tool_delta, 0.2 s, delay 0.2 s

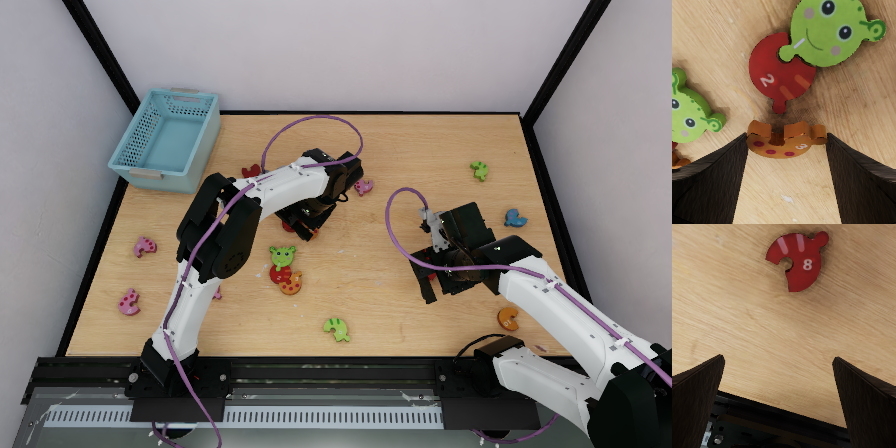R 227 770 300, -15 93 35, 92 0 38, 88. L -65 814 468, -39 89 24, 55 1 83, 62. Camera 849, 0 86 50, 100 0 0

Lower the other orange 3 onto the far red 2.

R500500500500500500501 L502502501497499504486
